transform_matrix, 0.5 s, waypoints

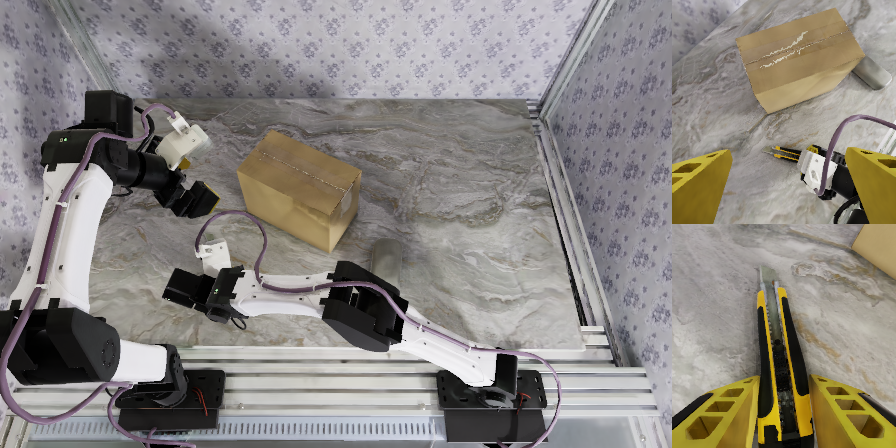R 233 232 13, 63 19 -76, 30 -95 1, 38. L 307 236 269, 39 -48 -79, -76 -65 1, 92. Camera -164 -9 923, 51 0 -86, 0 -100 0
right matrix: 0.719 0.299 0.627 0.233 0.231 -0.954 0.189 0.232 0.655 0.009 -0.756 0.013; gripper: 0.038
left matrix: 0.520 -0.758 0.395 0.307 -0.590 -0.652 -0.476 0.236 0.618 0.015 -0.786 0.269; gripper: 0.092

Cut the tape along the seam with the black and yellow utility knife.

right matrix: 0.715 0.299 0.632 0.228 0.235 -0.954 0.186 0.224 0.658 0.015 -0.752 0.049; gripper: 0.024
left matrix: 0.518 -0.758 0.395 0.307 -0.589 -0.652 -0.478 0.236 0.620 0.015 -0.784 0.269; gripper: 0.093
